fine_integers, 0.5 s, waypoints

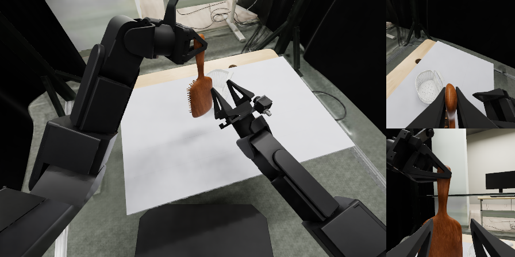R 523 -43 235, 78 51 36, 57 -82 -6, 50. L 589 11 313, 45 -78 -43, -78 -58 23, 13. Base. Camera 217 25 572, 49 2 -87, 0 -100 -2
52263,-4295,23541,-14799,-3878,-21177,4951,58859,1139,31350,20451,-8530,11159,1289,0,0,0

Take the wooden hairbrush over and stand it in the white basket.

51193,-13791,22907,-15750,-5294,-19816,4976,62632,160,35921,21480,-7160,13152,0,-5,19,-8
